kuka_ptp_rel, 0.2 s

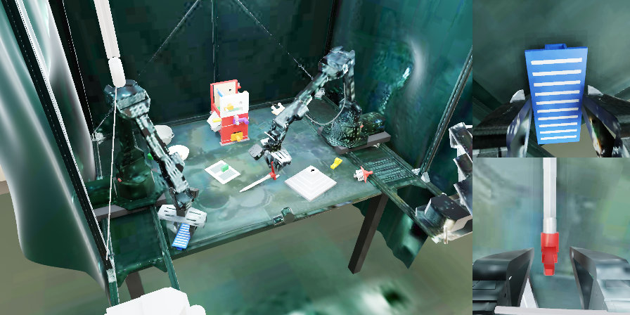R joints 15 21 10 -1 53 10, -112 -47 57, -1 9 -100, 99 12 0, 34. L joints -65 6 44 0 40 -121, -261 358 16, 0 0 -100, -58 -82 0, 45. Camera -1021 484 936, 73 -30 -62, -38 -93 0

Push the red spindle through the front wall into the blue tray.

R: PTP_REL {A1 0.02, A2 -0.04, A3 0.10, A4 0.00, A5 -0.05, A6 -0.03}
R: GRIP(29.3)
L: GRIP(0.0)
